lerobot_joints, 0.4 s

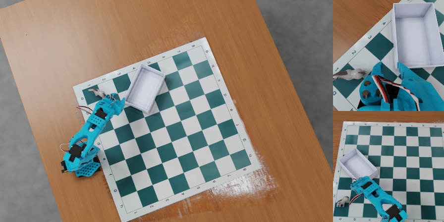R joints -44 -18 45 29 93, 161 165 61, 44 40 -80, 70 -72 3, 25. Camera 218 -160 1498, 6 16 -99, 95 -32 0
{"j1.pos": -43.8, "j2.pos": -17.8, "j3.pos": 45.4, "j4.pos": 28.5, "j5.pos": 93.2, "grip.pos": 22}

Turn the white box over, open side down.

{"j1.pos": -43.3, "j2.pos": -17.6, "j3.pos": 44.8, "j4.pos": 28.8, "j5.pos": 93.4, "grip.pos": 21}
